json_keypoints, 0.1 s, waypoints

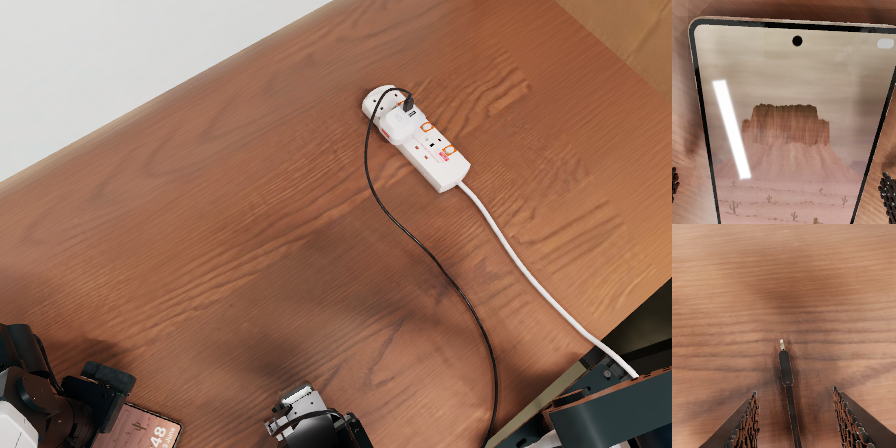R 206 8 53, 70 -3 -71, -2 -100 2, 38. L 349 224 25, -2 0 -100, 58 -81 -2, 103. Camera 151 -1 781, 31 -23 -92, -59 -80 0
{"right": {"points": [121.8, 11.5, 138.7, 206.5, 37.3, 52.6, 205.1, -21.1, 53.5]}, "left": {"points": [351.7, 223.5, 145.2, 384.5, 173.9, 24.3, 313.4, 273.8, 26.2]}}

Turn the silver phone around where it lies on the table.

{"right": {"points": [121.2, 11.4, 138.4, 206.1, 36.6, 52.4, 205.2, -20.3, 53.8]}, "left": {"points": [344.5, 217.9, 138.0, 377.9, 167.5, 17.6, 308.2, 268.4, 18.5]}}
